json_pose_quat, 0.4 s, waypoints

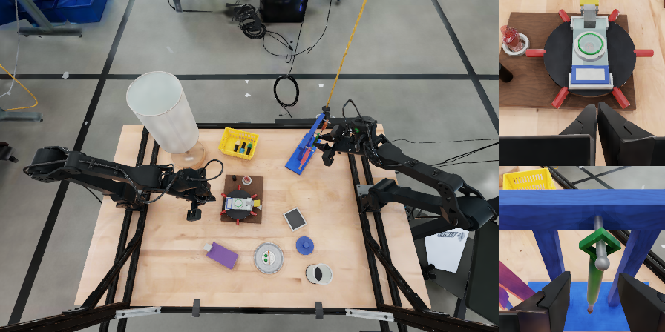R 213 -250 143, 46 71 -54, 84 -55 0, 33. L -8 146 102, -2 -65 -76, -100 2 1, 0. Camera -253 6 932, 41 1 -91, 1 -100 -1
{"right": {"position": [0.213, -0.250, 0.143], "rotation": [0.230, -0.771, -0.417, -0.424], "gripper": 0.033}, "left": {"position": [-0.008, 0.146, 0.102], "rotation": [0.251, 0.658, -0.668, 0.239], "gripper": 0.000}}

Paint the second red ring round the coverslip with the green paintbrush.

{"right": {"position": [0.216, -0.245, 0.143], "rotation": [0.229, -0.768, -0.418, -0.429], "gripper": 0.000}, "left": {"position": [-0.007, 0.146, 0.102], "rotation": [0.250, 0.658, -0.669, 0.239]}}
